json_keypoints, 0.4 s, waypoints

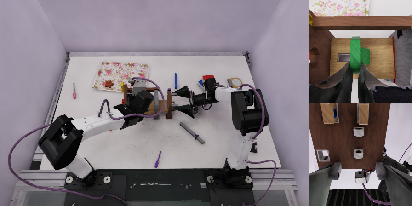R 343 -86 113, -1 93 -38, -100 -1 0, 76. L 336 92 121, 86 2 -50, 2 -100 0, 14. Camera -189 24 952, 53 -1 -85, 0 -100 0
{"right": {"points": [344.8, -196.7, 158.0, 391.4, -84.9, 112.8, 295.4, -86.1, 113.0]}, "left": {"points": [232.2, 89.3, 181.7, 336.1, 74.7, 121.1, 335.4, 108.6, 121.1]}}

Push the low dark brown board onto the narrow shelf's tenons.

{"right": {"points": [345.2, -196.6, 157.5, 396.7, -84.7, 112.4, 290.5, -86.0, 112.7]}, "left": {"points": [232.3, 90.8, 181.8, 335.9, 81.8, 121.2, 335.6, 101.8, 121.0]}}
